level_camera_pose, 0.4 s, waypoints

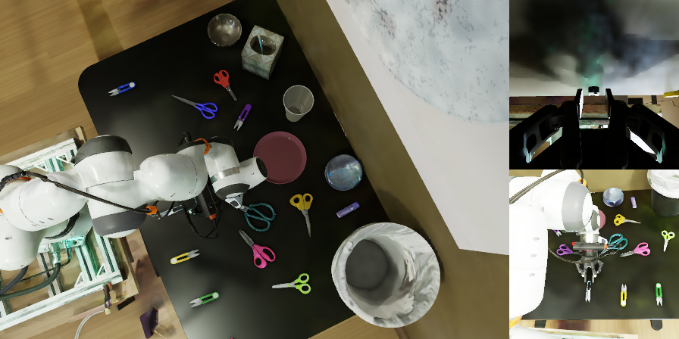R -256 1395 55, -78 54 -32, 37 -1 -93, 34. Camera 1414, -1 99 13, 100 1 0
R436849264422554468537499407034

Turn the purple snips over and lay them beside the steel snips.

R438834268425560472538504408033
